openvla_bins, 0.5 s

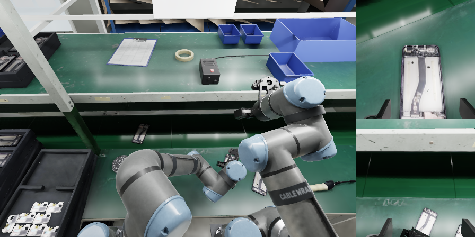R 283 -7 711, -4 18 98, 100 -1 4, 88. L 289 273 983, 20 23 95, 91 31 -27, 88. Camera 975, 0 -66 -75

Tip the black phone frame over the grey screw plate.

128 128 128 128 128 128 255 137 132 163 128 128 128 255
